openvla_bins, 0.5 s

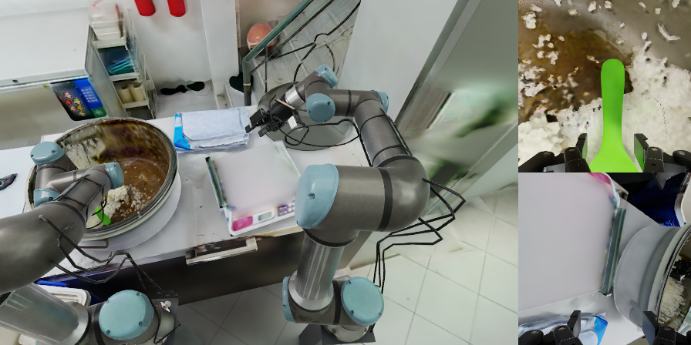R -18 -141 1084, -72 47 51, -61 -8 -79, 69. L -594 120 1123, -1 57 82, -68 60 -42, 54. Camera 1081, 1 -57 -82

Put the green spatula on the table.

128 128 128 128 128 128 200 127 135 139 128 128 128 146
